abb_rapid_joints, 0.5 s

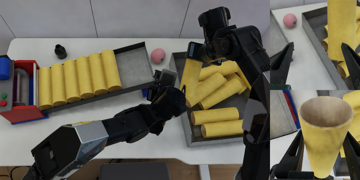R joints 16 123 -121 61 0 26, 432 -215 254, 46 11 -88, -14 -97 -19, 54. L joints -62 129 -96 -4 33 -24, 342 -129 234, 83 -38 -41, -38 -92 9, 77. Camera -7 3 863, 47 -2 -88, -2 -100 1
T_ROB_R: MoveAbsJ [15.5,122.7,-120.7,61.0,-0.1,26.4], vmax, fine, tool0;
T_ROB_R: g_MoveTo 53.7;
T_ROB_L: MoveAbsJ [-62.2,129.1,-95.6,-4.3,33.2,-24.3], vmax, fine, tool0;
T_ROB_L: g_MoveTo 76.7;

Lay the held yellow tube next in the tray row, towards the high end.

T_ROB_R: MoveAbsJ [15.5,122.3,-117.6,56.4,6.3,35.1], vmax, fine, tool0;
T_ROB_R: g_MoveTo 42.0;
T_ROB_L: MoveAbsJ [-62.5,127.9,-90.5,-13.4,29.3,-19.5], vmax, fine, tool0;
T_ROB_L: g_MoveTo 78.0;
